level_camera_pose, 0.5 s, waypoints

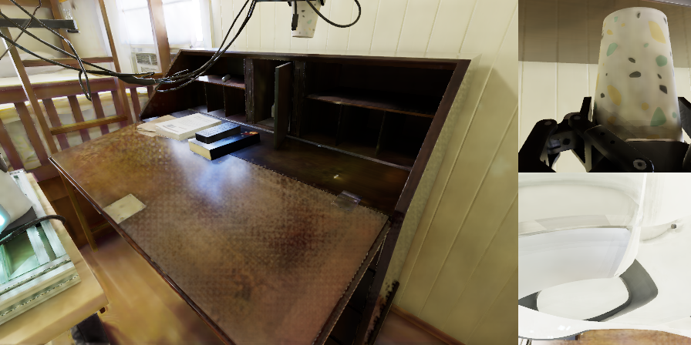R 126 -81 784, 39 47 79, -89 -3 45, 82. Camera 285, 0 47 88, 100 1 0
R531480446539547579411497545082

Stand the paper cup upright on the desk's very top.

R533479465534543584407499538082
